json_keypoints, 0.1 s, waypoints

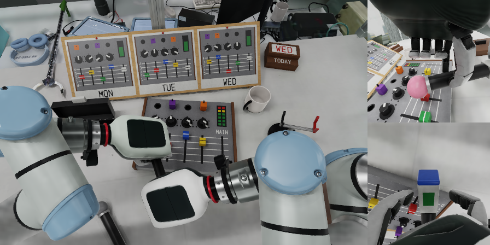R 228 32 176, 34 10 -94, -25 97 1, 55, tips 30 97 209, 31 165 208, 11 102 144, -14 105 142, -31 108 141. L 352 65 168, -2 -1 -100, 26 -97 0, 30, tips -29 98 211, -32 141 212, -14 98 148, 10 103 143, 26 109 141. Camera 157 -4 779, 46 -5 -89, -12 -99 0
{"right": {"points": [188.1, 20.2, 288.2, 237.9, -4.1, 175.3, 218.8, 68.7, 176.3], "thumb": [30.0, 97.3, 208.7], "index": [30.9, 165.3, 208.5], "middle": [10.9, 102.2, 144.1], "ring": [-14.0, 104.6, 142.2], "little": [-31.4, 107.9, 141.3]}, "left": {"points": [354.5, 65.5, 287.6, 358.6, 40.7, 167.7, 346.0, 88.6, 167.6], "thumb": [-29.5, 97.6, 211.3], "index": [-31.7, 141.3, 212.2], "middle": [-14.5, 97.8, 147.9], "ring": [9.7, 103.4, 143.3], "little": [26.4, 108.7, 140.8]}}

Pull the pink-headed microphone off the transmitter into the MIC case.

{"right": {"points": [188.7, 20.6, 285.7, 239.6, -7.9, 172.9, 218.7, 72.6, 173.8], "thumb": [29.7, 98.0, 208.4], "index": [30.9, 164.9, 208.4]}, "left": {"points": [354.5, 64.7, 287.8, 354.8, 54.4, 167.8, 349.7, 73.8, 167.8], "thumb": [-29.5, 97.4, 211.4], "index": [-31.7, 141.0, 212.1], "little": [26.4, 108.7, 140.6]}}
